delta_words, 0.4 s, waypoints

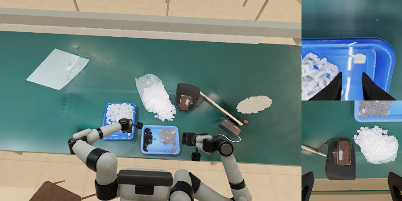R 258 875 358, 1 83 55, -100 -1 3, 89. L -138 1157 516, 1 100 2, -1 2 -100, 24. Camera 1215, 2 82 57, 100 -3 0

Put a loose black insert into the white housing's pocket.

L left 27 up 3 near 8 tipnear 1 ccw 1 tipleft 1 close 10
